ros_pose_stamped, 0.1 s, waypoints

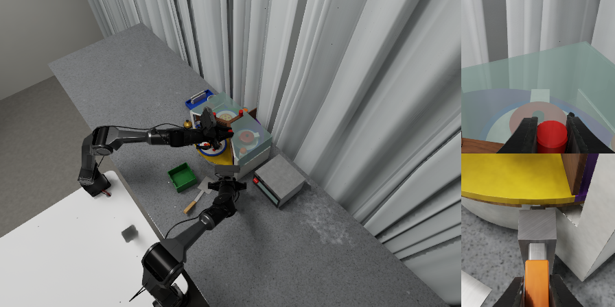R 423 -121 88, 47 57 -67, 77 -64 -1, 12. L 521 -14 205, 88 -37 -29, -39 -92 0, 18. Camera 111 -516 1065, 34 41 -84, 77 -64 0
right_pose: {position: {x: 0.4228, y: -0.1211, z: 0.0880}, orientation: {x: -0.828, y: -0.384, z: -0.368, w: 0.177}}
right_gripper: {position: 0.0119}
left_pose: {position: {x: 0.5215, y: -0.0143, z: 0.2046}, orientation: {x: 0.787, y: -0.159, z: 0.584, w: 0.118}}
left_gripper: {position: 0.0179}

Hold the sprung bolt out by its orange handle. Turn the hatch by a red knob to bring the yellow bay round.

right_pose: {position: {x: 0.4229, y: -0.1211, z: 0.0880}, orientation: {x: -0.828, y: -0.385, z: -0.368, w: 0.175}}
right_gripper: {position: 0.0058}
left_pose: {position: {x: 0.5199, y: -0.0110, z: 0.2067}, orientation: {x: 0.792, y: -0.152, z: 0.582, w: 0.106}}
left_gripper: {position: 0.0000}
